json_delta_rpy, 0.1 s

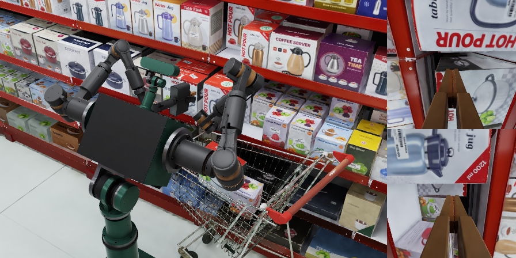R 693 -92 199, 96 24 -15, 16 -1 99, 0. L 690 102 201, 98 -11 -15, -15 -1 -99, 0. Base. Head 0 30. Camera -827 -906 1237, 69 46 -56, 55 -83 0

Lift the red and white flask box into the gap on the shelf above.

{"right": {"position": {"x": 6.8, "y": -0.4, "z": 0.5}, "rotation": {"roll": 0.1, "pitch": -0.6, "yaw": 0.0}, "grip": 0.57}, "left": {"position": {"x": 6.1, "y": -1.1, "z": 0.6}, "grip": 0.57}}
